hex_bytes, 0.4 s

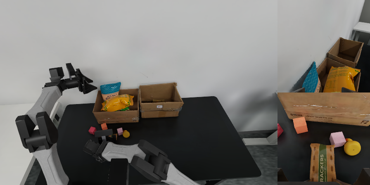R -196 841 356, 1 67 75, 99 -9 7, 48. L -300 566 625, 83 22 52, 54 -3 -84, 73. Camera 887, -3 72 70, 100 4 0

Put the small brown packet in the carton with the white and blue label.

A17BA870A7EE81180F62A800800800800800800000
